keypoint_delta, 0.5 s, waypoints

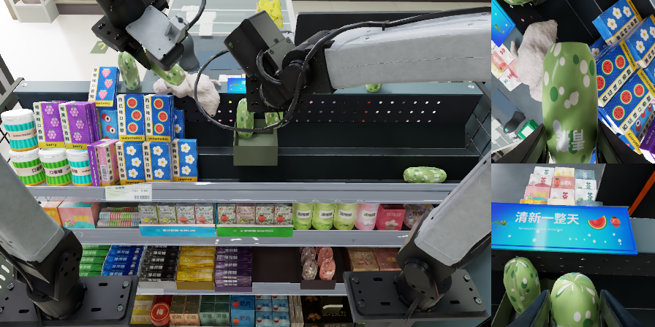R 55 382 553, 2 61 79, 100 -6 2, 33. L -155 293 534, 16 92 35, -62 37 -69, 34. Camera 566, 0 72 69, 100 -1 0

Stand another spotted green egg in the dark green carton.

R497494501503489508495494505 L500500500503498504497501497
